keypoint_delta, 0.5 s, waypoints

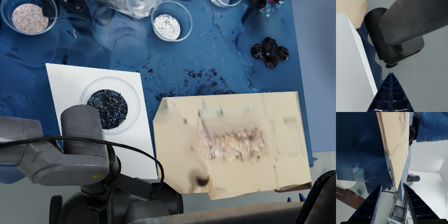R 730 812 -129, 23 37 90, 9 -93 36, 50. L 70 723 -78, 26 89 -37, -29 -29 -91, 0. Camera 834, 30 94 18, 95 -31 0

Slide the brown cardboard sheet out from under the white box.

R499500500501505498501496501 L498499512501499498502499497
